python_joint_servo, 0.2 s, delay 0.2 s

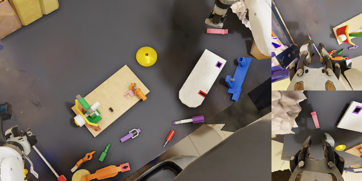R joints 26 -76 -114 -60 -129 46 -22, 471 -465 85, -2 0 -100, -58 81 1, 37. L joints -6 -25 13 -112 -2 25 -43, 468 246 177, 47 -17 -87, -35 -94 0, 15. Camera 208 46 1001, 22 -15 -96, -56 -83 0
right.servo_j([0.453, -1.318, -1.989, -1.041, -2.243, 0.798, -0.378])
right.gripper.move(0.037)
left.servo_j([-0.113, -0.431, 0.232, -1.947, -0.031, 0.434, -0.757])
left.gripper.move(0.015)

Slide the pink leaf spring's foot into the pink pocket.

right.servo_j([0.414, -1.302, -1.935, -1.002, -2.412, 0.805, -0.334])
left.gripper.move(0.016)
